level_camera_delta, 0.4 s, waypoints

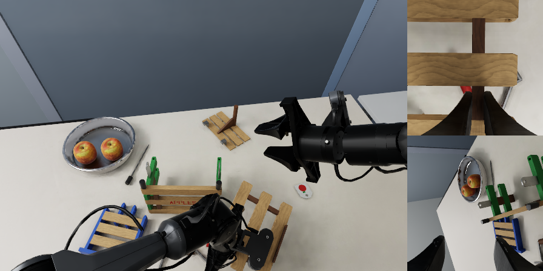R 115 378 311, -68 53 51, 42 85 -32, 44. L 62 651 204, 20 98 4, -47 13 -88, 11. Camera 746, 0 76 65, 100 0 0

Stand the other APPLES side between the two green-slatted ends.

R469520485530464488501 L427469496525542515489
